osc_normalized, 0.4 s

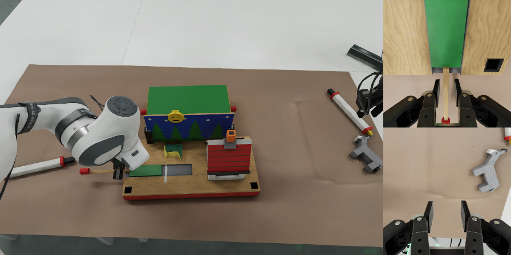R 462 -509 264, 0 0 -100, 7 -100 0, 40. L 346 247 62, -3 25 -97, -100 -9 1, 26. Camera -2 -10 827, 57 2 -82, 4 -100 0

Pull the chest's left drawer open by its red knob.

[0.000, 0.000, 0.000, 0.000, 0.000, 0.000, 0.08, 0.014, -0.087, 0.300, 0.000, 0.000, 0.000, 0.42]
